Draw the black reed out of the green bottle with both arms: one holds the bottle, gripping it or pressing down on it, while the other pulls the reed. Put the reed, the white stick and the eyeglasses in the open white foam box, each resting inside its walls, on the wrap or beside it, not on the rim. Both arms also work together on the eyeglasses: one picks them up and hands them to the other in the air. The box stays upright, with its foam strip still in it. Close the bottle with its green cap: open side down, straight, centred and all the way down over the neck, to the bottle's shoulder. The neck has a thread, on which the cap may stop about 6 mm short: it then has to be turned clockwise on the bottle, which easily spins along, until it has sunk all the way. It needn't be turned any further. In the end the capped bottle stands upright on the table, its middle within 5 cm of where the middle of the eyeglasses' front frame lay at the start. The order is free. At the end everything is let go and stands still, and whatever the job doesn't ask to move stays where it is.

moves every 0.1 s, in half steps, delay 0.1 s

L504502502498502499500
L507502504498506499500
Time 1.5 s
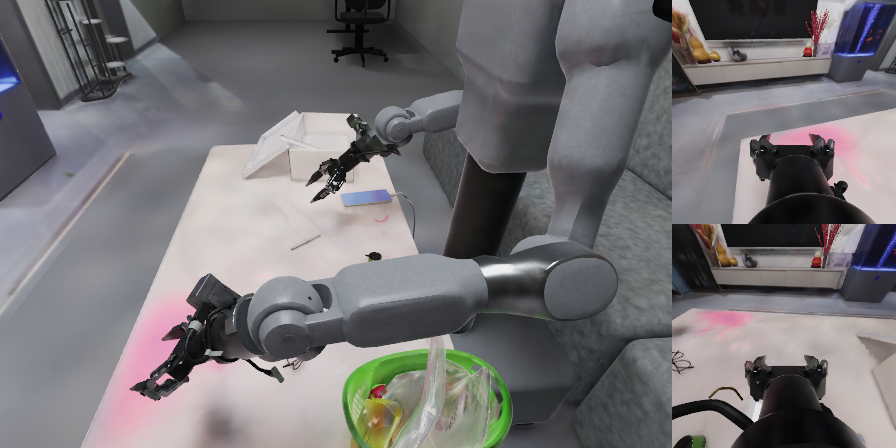C537 R479647474423561483480502598088e622586513 L424639334419557512515501599089e575590340

L513504509495512497500
Re489492532 L519508512493516496500
Re486492538 L527512518491522496500
L533514519489526495500
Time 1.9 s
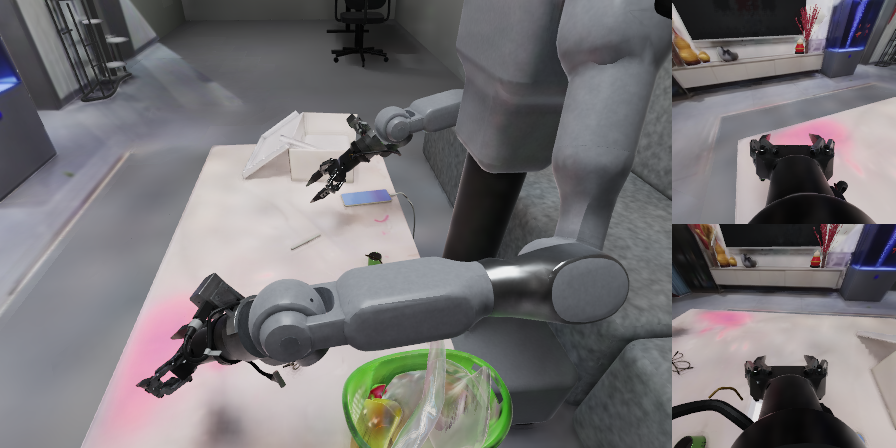C537 R479647475423561483480502598088e621586516 L427640336421559517524504597089e576588336

R500502496501500498500 L537516520487530494500
R501504498502498496500 L540516524486534493500
R500504496503496495500e475496537 L541518525486534493500e502464454
R500508496504494491500e469498540 L540518522486534493500
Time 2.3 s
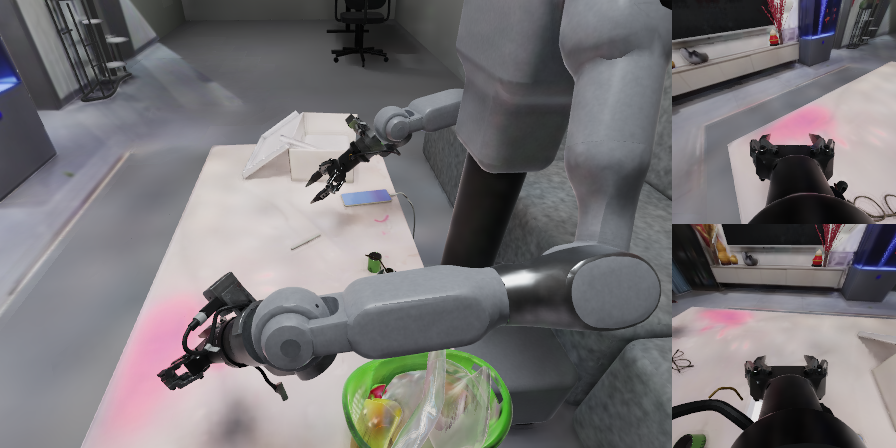C537 R479648474424562483479501598088e619586518 L435643341429565529546510588089e577583329

R500510491508492488500 L544520524486534493500
R501512489509492487500 L542518523486534493500
R500512487507490486500 L541518525487534491500
R500514487508488484500e393468614 L540518524486534493500
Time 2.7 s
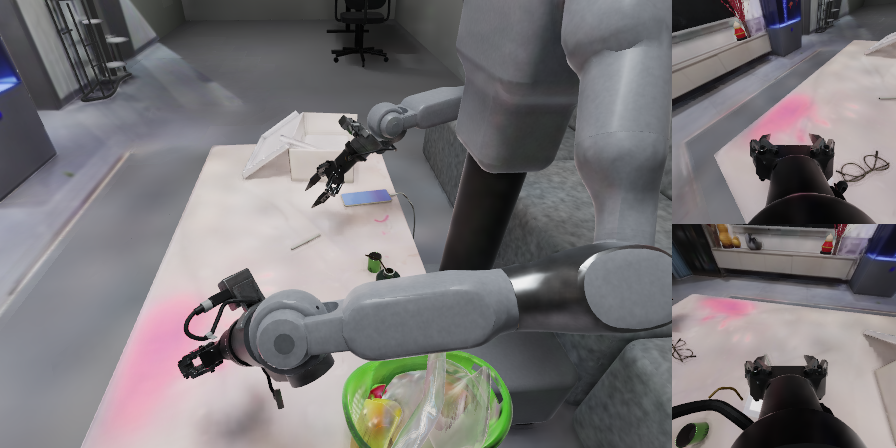C537 R479650473430569482475499597088e614587521 L443647346440570538564515575089e577577322

R501516489512488481500e353444649 L540518522486534493500
R503520495516484481500 L543518521486534493500
R504520488513484482500 L539516519486532493500
R504522495513488482500 L540518522486532493500
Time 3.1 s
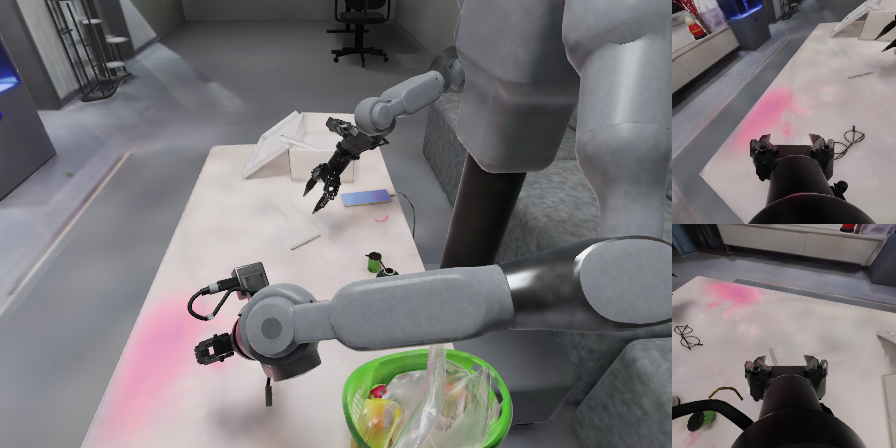C537 R479653468442579480465498594088e587578544 L452651352456578544583518552089e574572318

R503522499515488483500 L540516527486534493500
R502522501515488483500e373438531 L540514527486536493500
R500520504514488480500e377436520 L539514526487536494500
R498520508516488481500 L540514524487534494500
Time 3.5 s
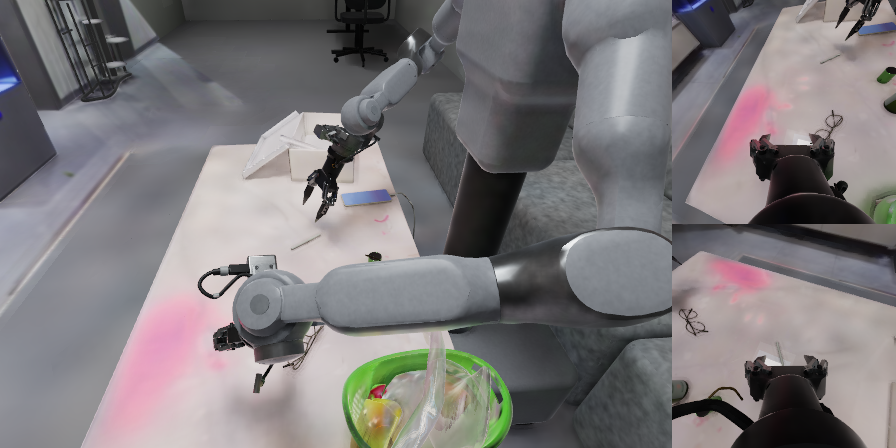C537 R480657463455587481456497590088e562568550 L461655357471585545594517528089e570570317

R497520510515490483500 L540516524486534493500
R502522510515490483500 L540514527486534493500
R499522511515490483500e396434480 L539514530487534494500
R499522511516490481500e398430472 L540516531487536494500
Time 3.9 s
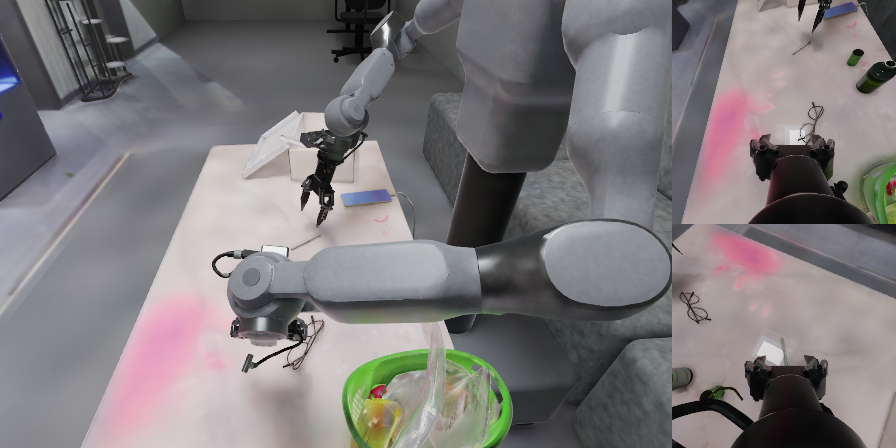C537 R480660460469594484447497585088e541558548 L470658362486590541599514503089e566568317

R495520515515490483500 L540514531487536494500
R496518513514492485500 L537512529488532492500
R498514521512498490500e444452473 L522508520494520495500
R497512521511498492500e457460474 L517506515495516497500e482484496
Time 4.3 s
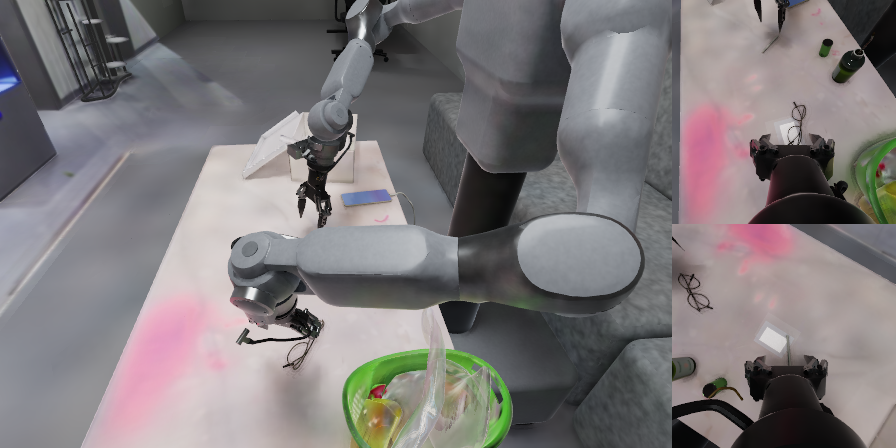C537 R480663457481597488440498580088e523547541 L477661367500594535598508479089e562568318

R500514522510498489500 L522508511493516496500e481480493
R498512517509498491500 L519506512493516496500
R498510521507500495500 L512504508496512498500
R501508521506500496500 L509502509498510499500
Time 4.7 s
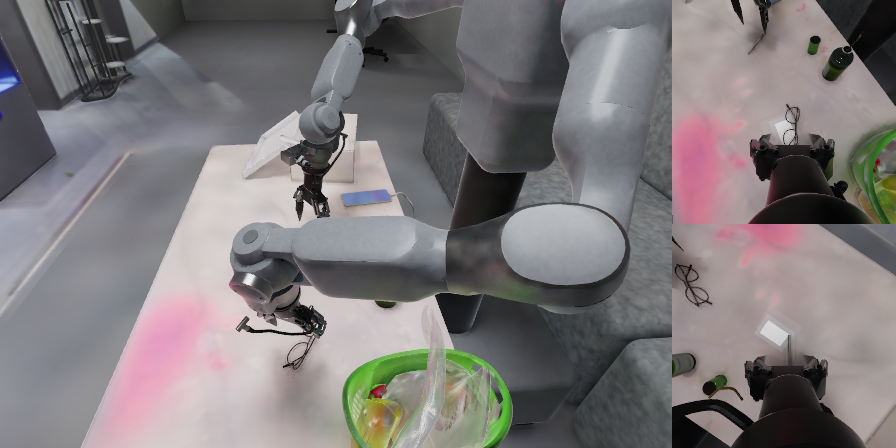C537 R480664457487599491437499578088e515541535 L481663369505595530595505469089e559565318

R503510521507500495500e473466478 L512504508496510498500
R502510519508500493500e467462472 L513504511496512498500e484484497
R494506522506502496500 L511502510496510498500e483480494
R496506522506502496500 L508502502496508500500
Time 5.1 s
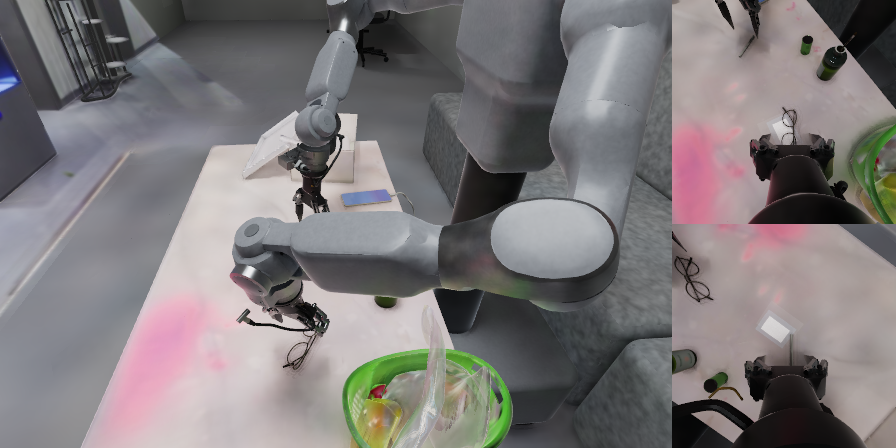C537 R481665456490599493435499576088e510536530 L483664371509596528593503463089e557564318

R502508523506502496500e479470479 L507502504496506498500
R500506518e482470482 L505502503
R495502524
R499504524
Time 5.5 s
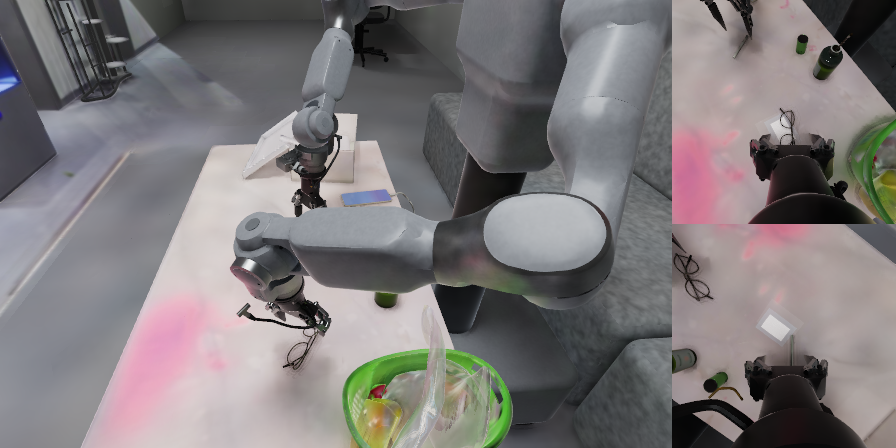C537 R481666455492599494434499575088e507533526 L485664372510596526591501459089e556563318

R500504522
R500504522
R498502517
R497500510
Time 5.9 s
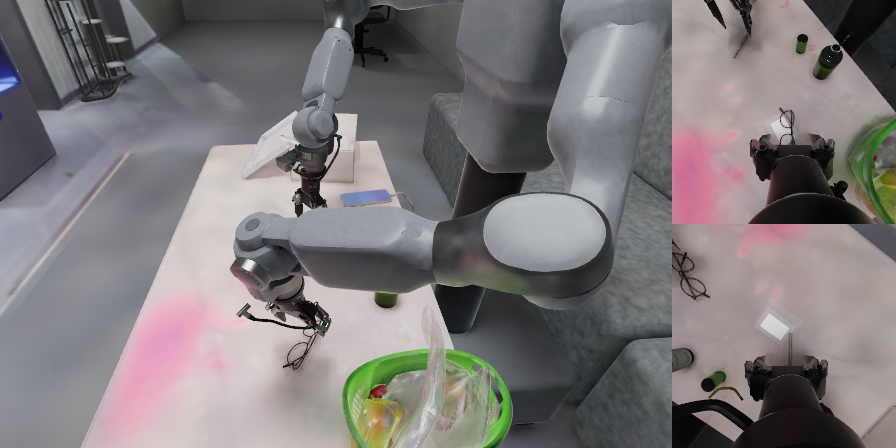C537 R481666457492600495435499576088e507533527 L485664372510596526591501459089e556563318

R499500506
hold
hold
hold
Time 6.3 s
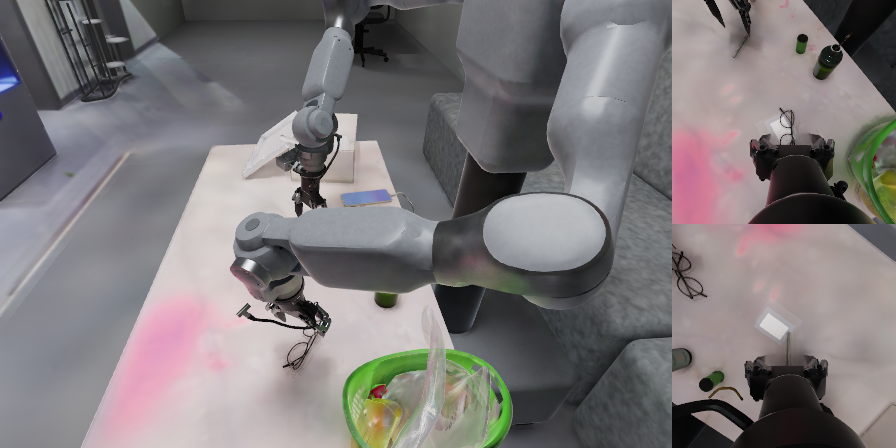C537 R480666458492600495435498576088e507533527 L485664372510596526591501459089e556563318

hold
R498504499500500500488 L502504501500500500487
R497506501500500500488 L503508499500500500487
R496510500500500500479e483480476 L504512500502500501478
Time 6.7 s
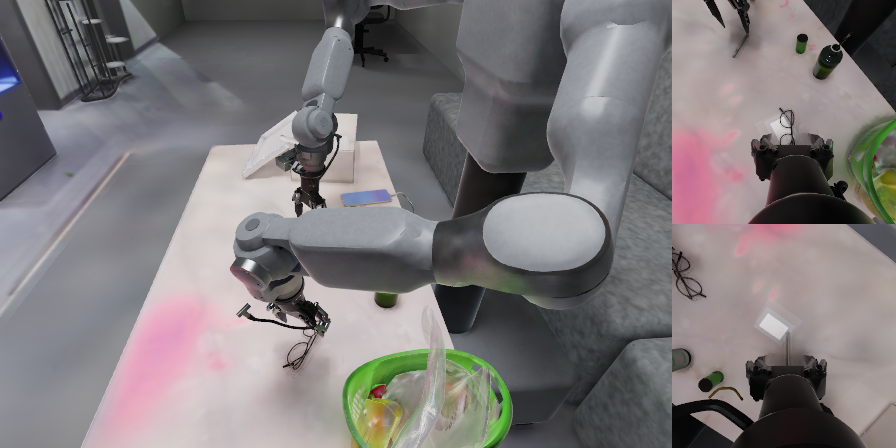C537 R480667459492600495436498576081e507532527 L485664372510596526591501459081e556563318

R496512498500498500485e477474466 L507514499502500501484
R493508501500498500491 L508512497500498500490e497488492
R493508501500500500485 L506512496500498500484e495486493
R496512500500500500487e482482469 L505512494497500501486
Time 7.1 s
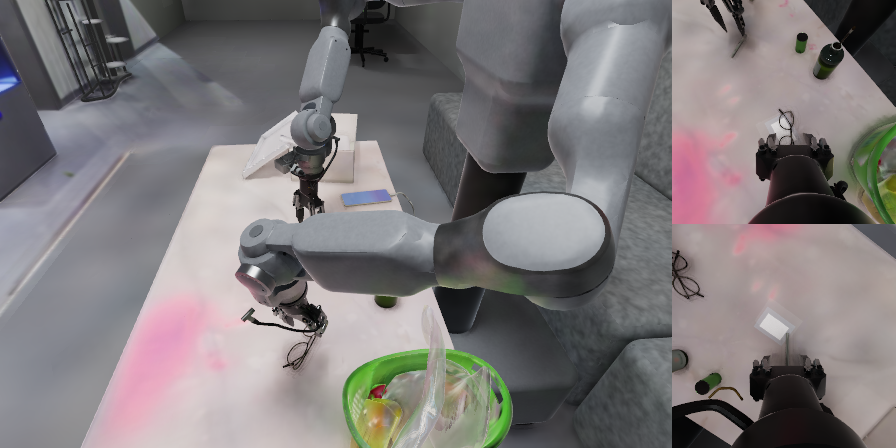C537 R479668459492600495435499576062e504529523 L486667372510596527591502459061e556563318

R498512499501500498491e478474463 L504512495498498499491
R491508505502498501485 L504512497500498500494
R488508501499500502487 L504514500500498500495
R496510500500500500491e487486471 L506512501
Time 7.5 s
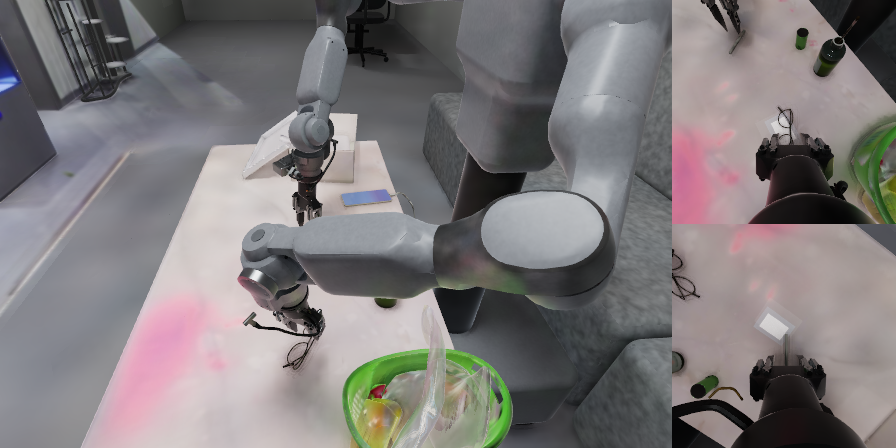C537 R478670459492600495436499577044e501526518 L486669371509596526592502460047e556563318

R498512499501500498486e485484463 L505514503
R493510501502498501487 L503516504
R490508502502500501491 L503514504e494496499
R496510498500498500494 L503512504e494494499
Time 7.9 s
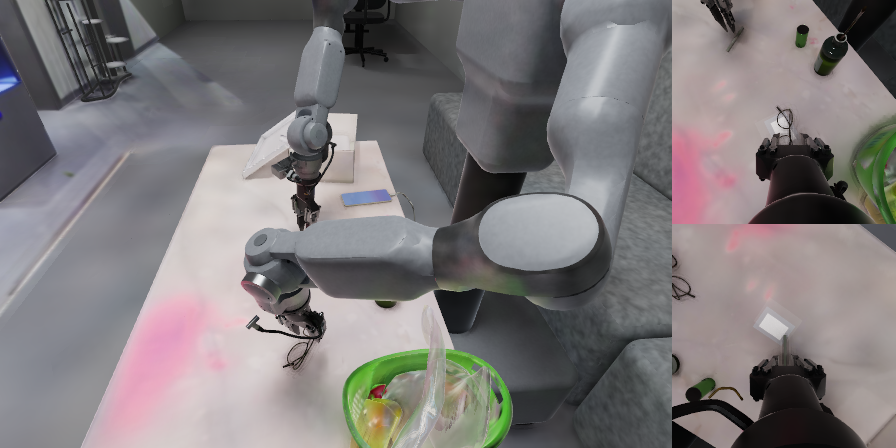C537 R477672459492600495436498577027e499525514 L487672372509596526592502460045e555563318

R499512497e489492472 L502512501
R500512500e488488470 L502512501
R497510501 L503512504500500500495
R497512501 L503514504500500500495
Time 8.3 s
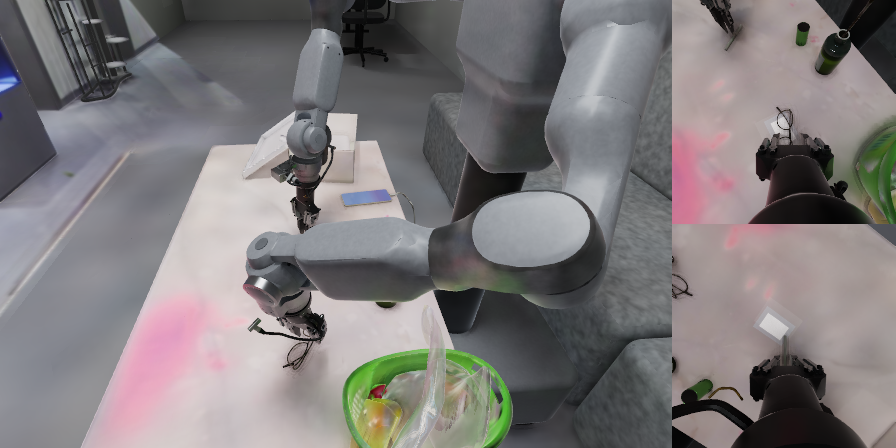C537 R477675459492600495435499576023e498524510 L487674372509596526592502460045e554563319

R501512498 L503514504
R504510497e494498479 L503512504
R502508496e494494477 L504510502
R499508497 L504506502
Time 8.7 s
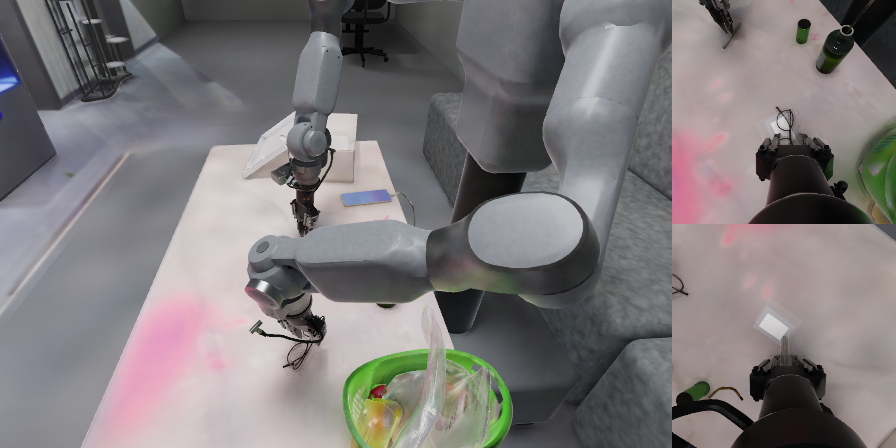C537 R477677459492600495436499576023e497525508 L487676373509596526592502460041e554564320

R498508499
R501510498
R504510497
R501510498
